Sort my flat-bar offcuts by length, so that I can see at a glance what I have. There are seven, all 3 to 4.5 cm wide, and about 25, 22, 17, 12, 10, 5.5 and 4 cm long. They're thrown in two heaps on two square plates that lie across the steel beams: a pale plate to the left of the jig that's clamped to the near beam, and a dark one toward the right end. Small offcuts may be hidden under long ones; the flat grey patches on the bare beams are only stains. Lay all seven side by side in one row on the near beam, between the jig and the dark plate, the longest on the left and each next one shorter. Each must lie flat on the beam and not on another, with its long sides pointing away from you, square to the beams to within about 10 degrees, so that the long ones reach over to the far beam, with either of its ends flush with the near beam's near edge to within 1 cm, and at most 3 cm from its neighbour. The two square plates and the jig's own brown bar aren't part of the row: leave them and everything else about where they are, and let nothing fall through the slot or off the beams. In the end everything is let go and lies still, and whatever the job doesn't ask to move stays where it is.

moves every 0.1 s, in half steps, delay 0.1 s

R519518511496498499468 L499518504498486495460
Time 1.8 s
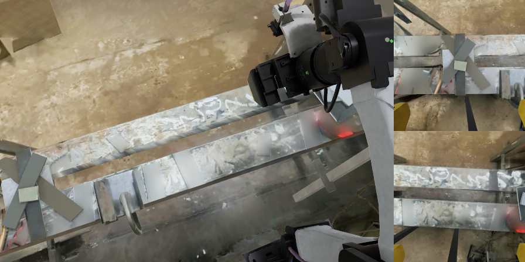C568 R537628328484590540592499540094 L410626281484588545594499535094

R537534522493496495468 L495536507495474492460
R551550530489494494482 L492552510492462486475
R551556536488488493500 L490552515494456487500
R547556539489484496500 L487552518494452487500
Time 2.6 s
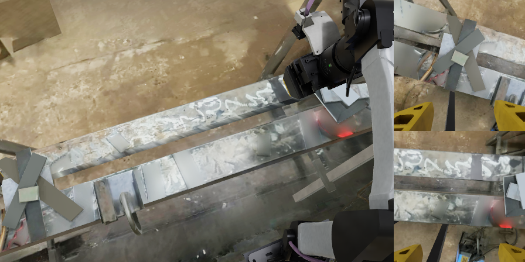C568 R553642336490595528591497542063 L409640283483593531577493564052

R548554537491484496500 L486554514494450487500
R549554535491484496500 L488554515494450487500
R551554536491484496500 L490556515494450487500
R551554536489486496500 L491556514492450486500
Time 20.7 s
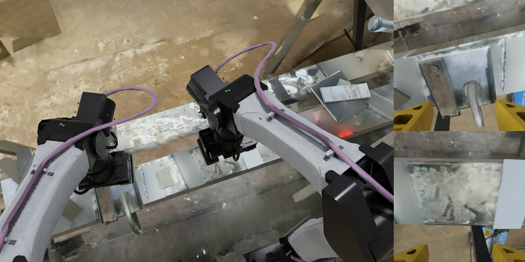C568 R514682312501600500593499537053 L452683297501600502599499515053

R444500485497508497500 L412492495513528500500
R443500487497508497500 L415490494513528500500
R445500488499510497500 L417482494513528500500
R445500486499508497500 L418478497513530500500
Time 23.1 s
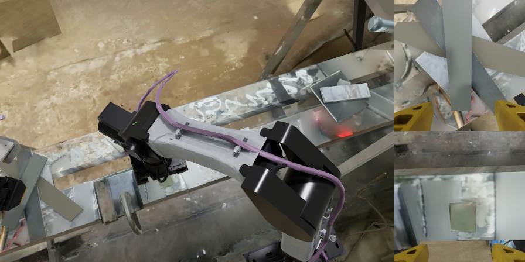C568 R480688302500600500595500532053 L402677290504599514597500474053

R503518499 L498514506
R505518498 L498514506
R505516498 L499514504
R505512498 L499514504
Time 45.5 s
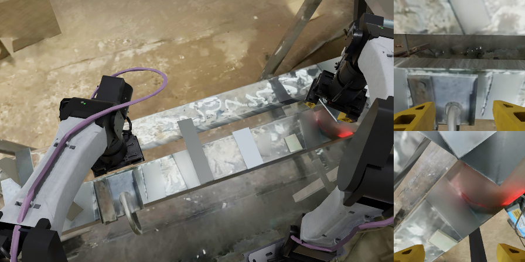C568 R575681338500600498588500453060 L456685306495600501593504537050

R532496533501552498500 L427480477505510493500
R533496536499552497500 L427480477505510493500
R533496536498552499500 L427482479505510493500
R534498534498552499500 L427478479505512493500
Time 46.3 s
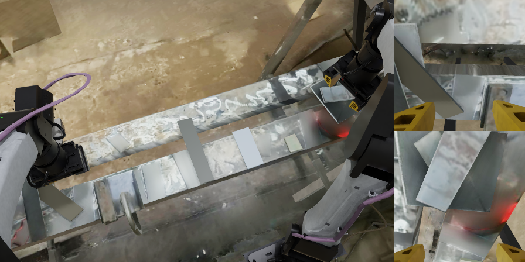C568 R585681349499600500557500418060 L428684300497600500593503538050

R533500532496552499500 L430464476502512494500
R533502532496552499500 L429460480504510495500
R532502529496552499500 L432462481504510495500
R523502517496540499500 L456470486502510494500
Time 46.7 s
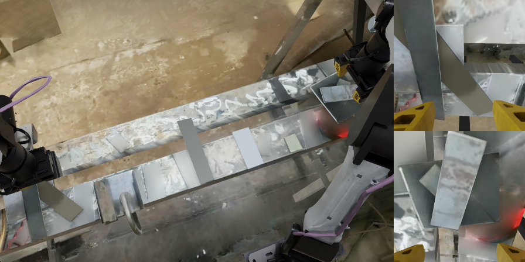C568 R590681355498600500537501407060 L415681296497600499593503537050

R520502514496536499500 L464476487500512494500
R518504513496532499500 L470482489500512494500
R520504516496530499500 L468486488500510494500
R517506513496526499500 L469490486498506493500
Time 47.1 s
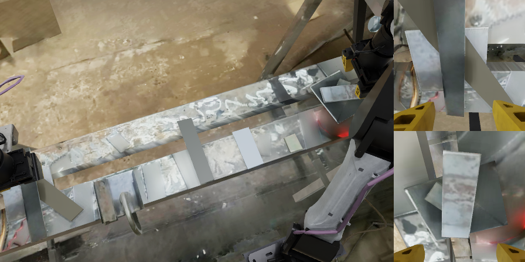C568 R594681358498600500521501402060 L407678294497600499593503535050

R512512507496520499500 L484498492499506491500
R506518502497512497500 L497506497501506492500
R504520500497508497500 L507512498500506494500
R504526501497506497500 L507514498502506494500
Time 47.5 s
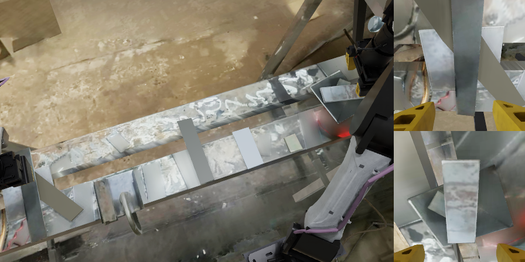C568 R595682359498600500514500401060 L403678293498600498594503535050

R504530500497504497500 L507520498502504494500
R504532501 L507522498502504494500
R504528501 L506518502502504494500
R506522502 L506512502502504494500
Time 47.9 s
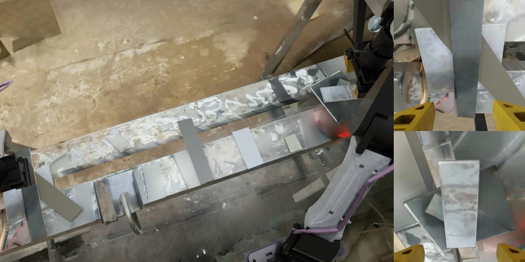C568 R595684359498600500513500401060 L404681292498600498594503534050

R506516502 L506508502502504494500
R504516501 L506506500502504494500
R504516500 L507504498502504494500
R504516500496504499500 L510504497500504494500
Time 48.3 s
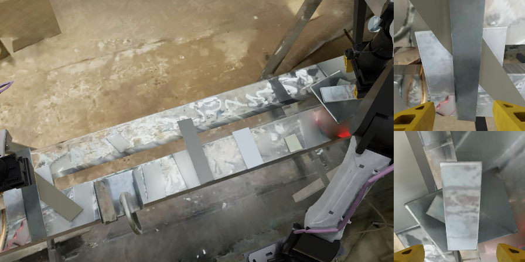C568 R595685359498600501513501401060 L403682293498600498594503534050

R503516499496504499500 L508504496500504494500
R503516499496504499500 L508504496500504494500
R503514499 L507504498500504494500
R504514500496504499500 L507504498502504494500
R504514500497504497500 L507504498502504494500
R504514500497504497500 L507504498502502494500
R504514500497504497500 L507502498500502494500
R503514497496504499500 L507502498500502494500
R503514497496504499500 L507502498502502494500
R503514497 L506502500502502494500
R503512497 L506502500502502494500
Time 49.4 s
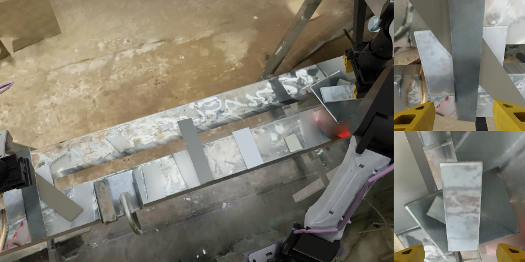C568 R595685360498600501512501401060 L403682293498600498594503534050

R503512497 L507502498502502494500
R503510497 L507502498502502494500
R504508500 L507502498502502494500
R504506500 L507502498502502494500
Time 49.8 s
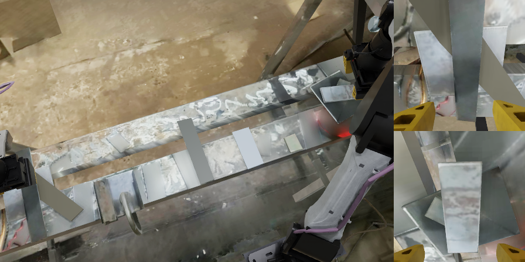C568 R595686359498600500512500401060 L403682293498600498594503534050

R503506499 L507502498502502494500
R504502500 L507500498502502494500
R504502500 L507500498502502494500
R504502500 L505500498
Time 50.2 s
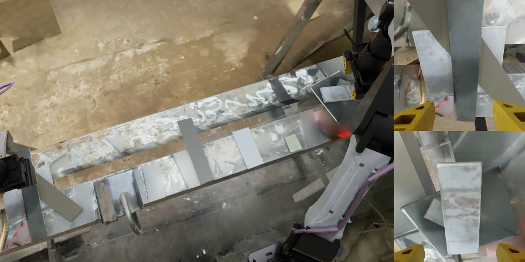C568 R595686359498600500511500401060 L404682293498600498594502534050

R504502500 L504500500
R504506500 L504506500
R503510499 L504512500502502494500
R503512499 L504514500502502494500
R503514497 L504518500502502494500
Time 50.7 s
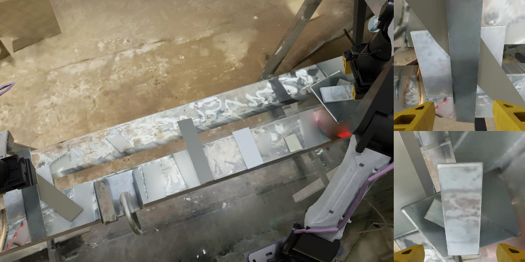C568 R595687359498600500511500401060 L404683293499600498594502534050

R503514499 L503520499502502494500
R503514499 L503520499502502494500
R503514499 L502520501502502494500
R502514501 L502520501502502494500
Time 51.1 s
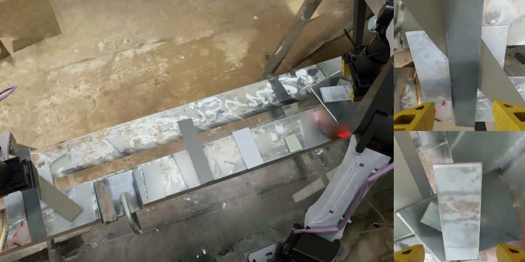C568 R595689359497600499511500401060 L404685292499600498594501534050

R502514501 L504520501502502494500
R502514501 L504520501503502493500
R502514501 L502520501503502493500
R502514501 L502520501503502493500
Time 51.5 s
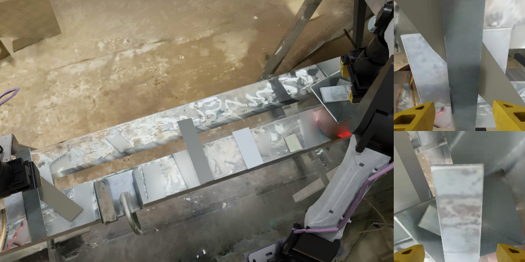C568 R595691359498600499511500401060 L404688293500600499594500534050

R500514500 L502520501502502494500
R500514500 L504522501502502494500
R500514500 L504520501502502494500
R502514501 L504520501502502494500
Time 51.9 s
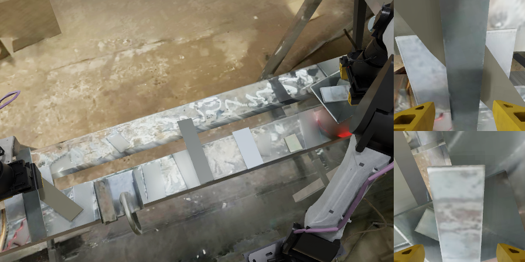C568 R595692359498600499511500401060 L404690293501600499594499534050

R502514501 L504520501503502493500
R502514501 L504520500503502493500
R500516500 L504520500502502494500
R500518500 L504522500502502494500
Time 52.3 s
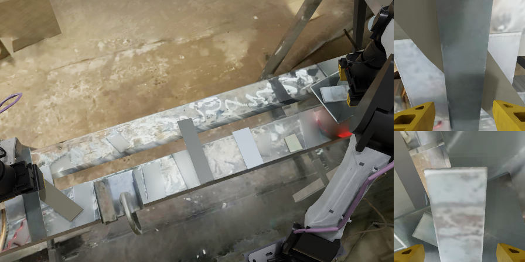C568 R595694359498600500511500401060 L404693293502600500594498534050

R500518500 L504520501
R501520503 L504520501
R501520503 L504520501
R501518503 L503518499
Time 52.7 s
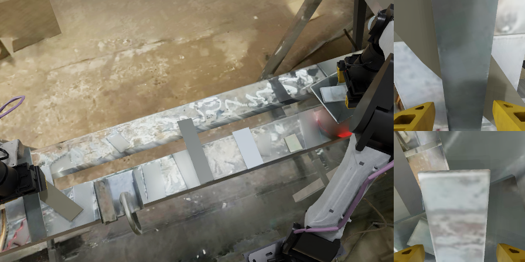C568 R595697359497600499511500401060 L404696293502600500594498534050

R502520501 L503520499
R500500500500500500500 L500500500500500500500
R500500500 L500500500
R500498500
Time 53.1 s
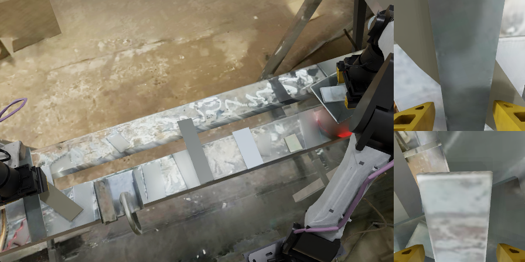C568 R595697359498600499511500401060 L404697293502600500594498534050

R501496503
R501494503
R501492503
R501490503
R501490503
R501490503503500499460 L501504503501500496500
R501492503503500499460 L501510503501502496500
R500492500501500498460 L501512503502502494500
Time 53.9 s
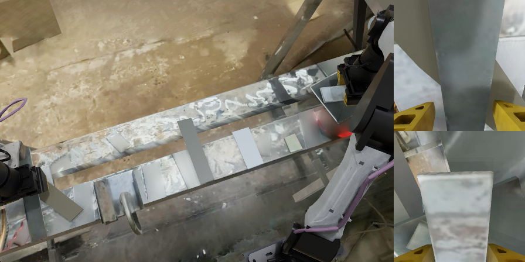C568 R595697359498600500511500401042 L404697293502600500594498534050

R501492503501500498460 L501518503502502494500
R501492503501500498460 L503524503
R501492503501500498460 L504526501
R500500500500500500490 L500500500500500500500
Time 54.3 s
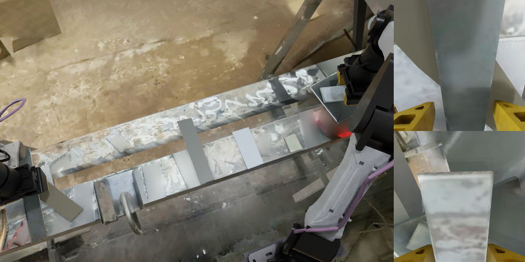C568 R595697359498600500511500401041 L404698293503600500594497534050

hold
L500498500
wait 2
L499498502500500500460
L499498502502500501460
L497498501500500500466
L497498501500500500466
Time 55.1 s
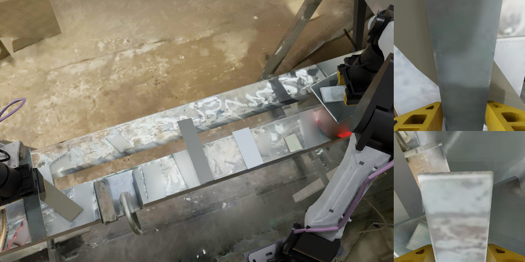C568 R595697359498600500511500401041 L404698293504600500594496534035

L497498501500500500466
hold
hold
hold
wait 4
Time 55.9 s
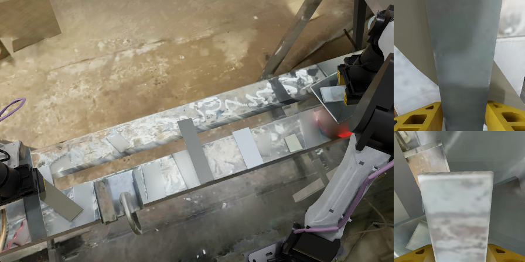C568 R595697359498600500511500401041 L404697293504600500594496534035

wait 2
R500470500 L497468501
R500440500 L500438500
R489426494500486500490 L517422506
R481418493503472499490 L536416507
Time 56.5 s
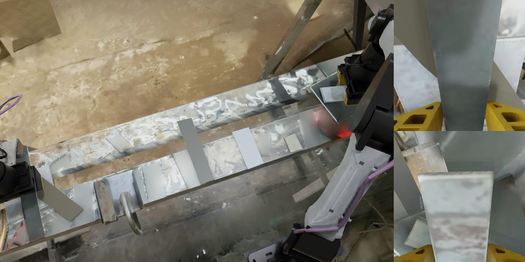C568 R594695359497600498511499401041 L404694294504600500594496534035

R464428482503460499490 L562426511
R453424476505454498490 L582434516501500503490
R441426476508448496490 L588448520
R436436472508446496490 L588458520
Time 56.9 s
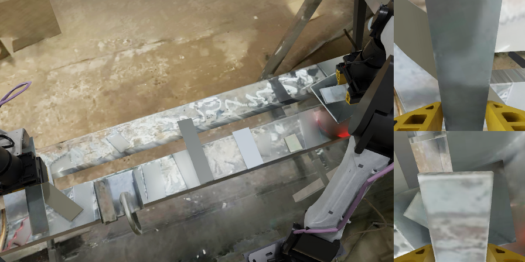C568 R591690356496600496525497403041 L412687297504600498595497532035

R438450471505446498490 L583466523503492503490
R442460472505446498490 L581468524503492503490
R443466475508446496490 L581470528505492504490
R443466476510446497490 L581474528506492502490
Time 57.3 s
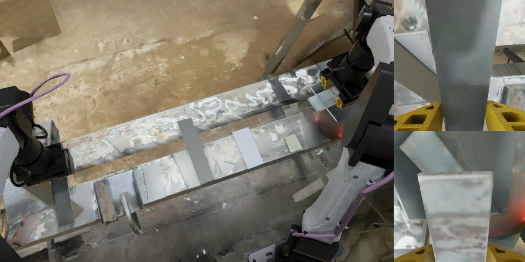C568 R580687349496600493550496414041 L427685301503600497595498530035

R444464479512446496490 L581478524504490501490
R446464484514448497490 L581484524501490503490
R446466484514448497490 L581488524499490502490
R444470483511448498490 L583494525497492501490
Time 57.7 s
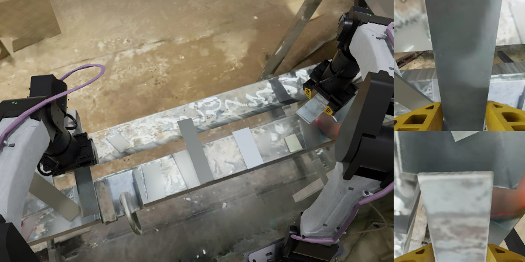C568 R572686345497600493567497426041 L438683306503600499595498531035

R444470483511448498490 L581498522497492501490
R444472483511448498490 L582496520497492501490
R445472482511448498490 L582494520497492501490
R445472482511448498490 L581494522497492501490
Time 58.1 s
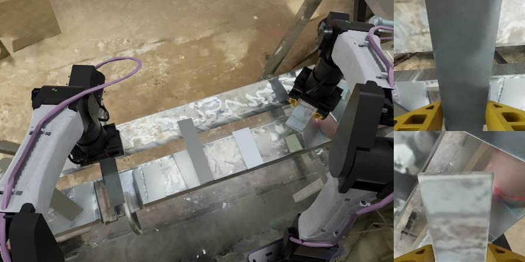C568 R563686340498600493583497444041 L452683311502600498595498531035

R443472481511448500490 L580496519497492501490
R444474479511448500490 L581496518496492500490
R444474479511448500490 L582500516495492502490
R444476479511448500490 L581502518495492502490
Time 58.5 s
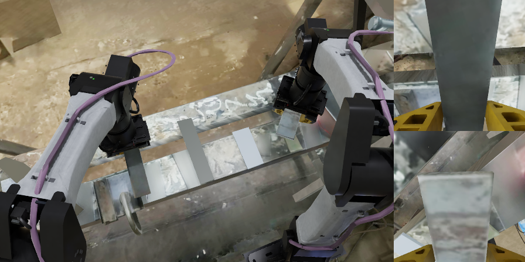C568 R554685336500600493594498466041 L465683316502600498595499531035

R444476479510448502490 L580508515496492500490
R442478478510448502490 L579514512495494502490
R443478476510450502490 L569528509495494502490
R446480478510452502490 L559538507496494500490
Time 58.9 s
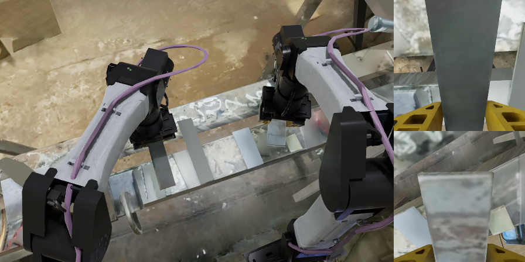C568 R545685331501600493599498490041 L477686320502600497595499532035

R460480487510464502490 L539532500496494500490
R464482489510466502490 L522532500498494499490
R465484491510468502490 L514526503
R464484489509466504490 L511528504
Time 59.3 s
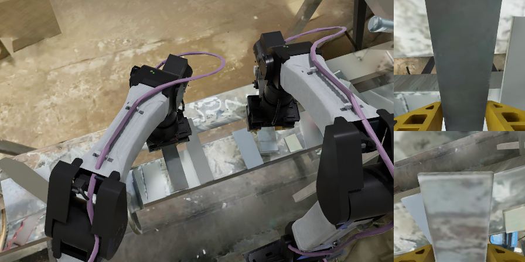C568 R539685328502600493600498508041 L483692321500600494595502532035

R472482494509474504490 L510526497
R476482495509478504490 L507526492
R478484496509480504490 L507520492
R477486493509480504490 L505518491
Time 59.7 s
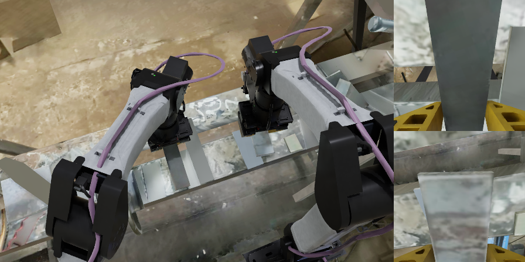C568 R535686326503600493598498519041 L483695322501600496594500533035

R477486493509480504490 L505518491
R478486496509480504490 L506518489
R477484498509480504490 L506518489
R481484499509484505490 L506516489
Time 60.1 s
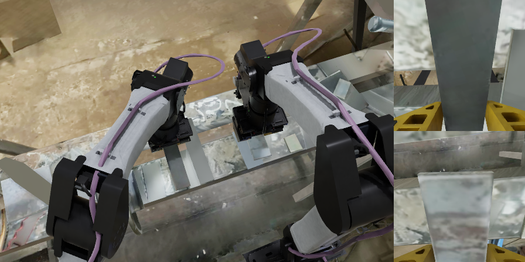C568 R533687324503600494596499527041 L484696322501600496594500533035

R487482501509488505490 L504514489
R491482501509492505490 L506512489
R490480503509492505490 L506510489
R490480503509494505490 L504510489
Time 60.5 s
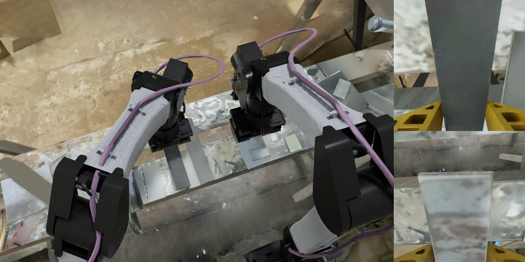C568 R532687324503600494595499530041 L484697322501600496594500533035

R490480503509494505490 L504510489
R490480503509494505490 L504508489
R490480503509494505490 L504508489
R491480501507494505490 L504508489
R490480503507494505490 L504508489
R491480501507494505490 L504508489
R491480501507494505490 L504508489
R491480501507494505490 L505504493
R491480501507494505490 L503500497
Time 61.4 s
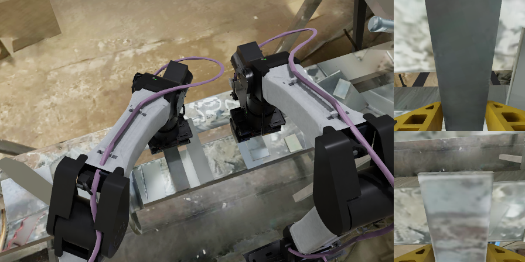C568 R532687324503600494595499530041 L483698321501600495594501534035

R491480501507494505490
R491482501507496503490
R493488502506496502490
R497496501
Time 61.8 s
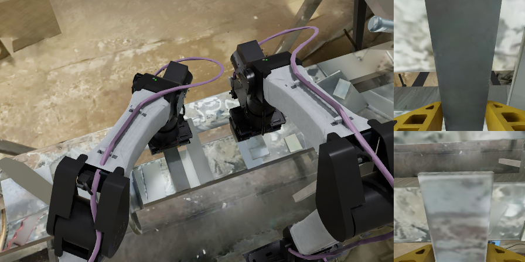C568 R531685324502600497595499532041 L483698321501600495594501534035

hold
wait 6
L501500498
L501502498
L501506498
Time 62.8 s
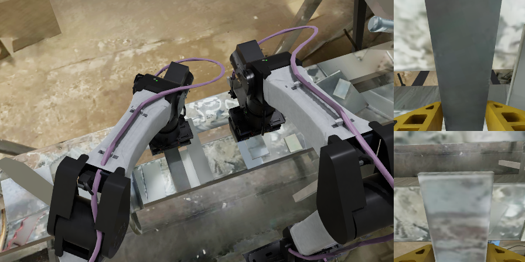C568 R531685325502600498594499533041 L484699320501600494594501534035

L502506501
L501508503
L501510503
L500512504
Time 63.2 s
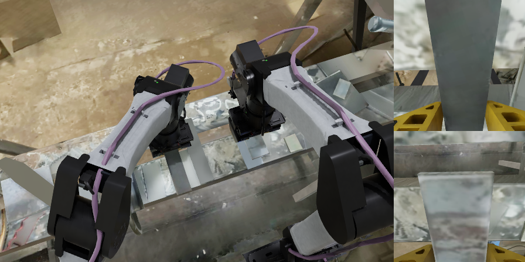C568 R531685325502600498594499533041 L484700320501600494594501534035

L500514506
L500500500500500500490
hold
L500498500
L499496502
L499496502
L499496502502500501514
L499496502502500501511
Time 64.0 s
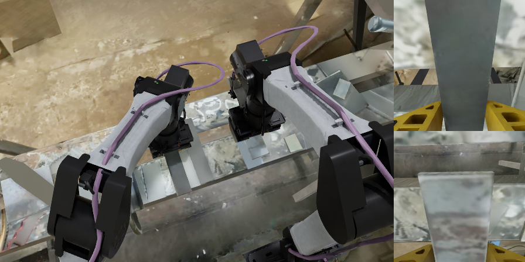C568 R531685325502600498594499533041 L484700319502600493594501534035

L499496502502500501510
L501496503
L501496503
L499496502
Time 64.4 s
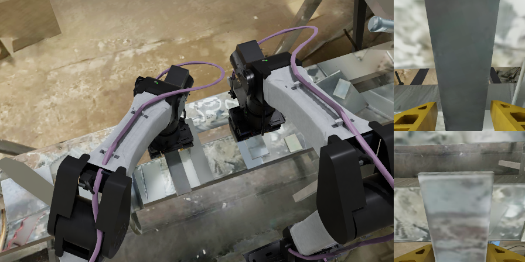C568 R531685325502600498594499533041 L484700319502600493594501534046

R494494498 L499468502
R491490496 L499438504
R485488494 L485416499502494501515
R479486492 L472402496503488499515
R478484492 L446414480502482501509
R477482493 L426426476501478503500
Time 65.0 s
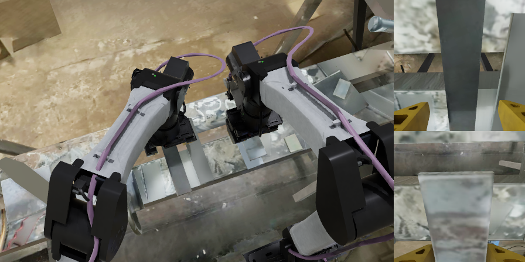C568 R529685323502600498594499535041 L483689319502600494593500537060

R476482495 L410448473501476503500
R475482497 L405468469499476504500
R475482499 L407486469499478504500
R474482501 L409490475500480504500
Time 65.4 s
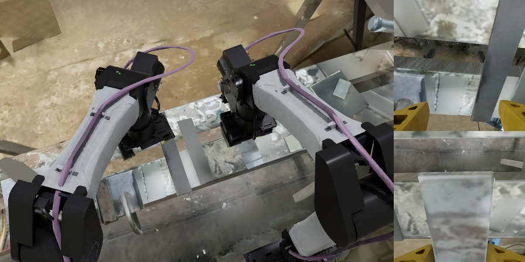C568 R526685322503600497594499535041 L471683315503600494588500547060

R474482501 L409492481505480504500
R475484499 L410490483507480503500
R473488498 L409488485507482503500
R473490498 L409488485509482505500
